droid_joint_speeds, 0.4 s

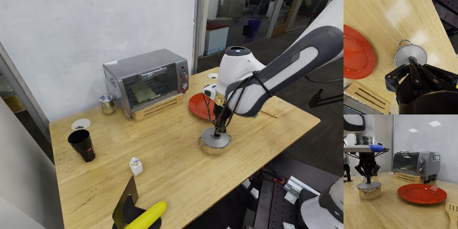R joints -24 -4 11 -152 2 149 -41, 414 -92 83, 0 1 -100, -42 91 0, 3. Camera 324 431 615, 39 -65 -65, -86 -51 0

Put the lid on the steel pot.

[0.00, 0.00, -0.01, 0.01, 0.00, 0.00, 0.00, 1.00]
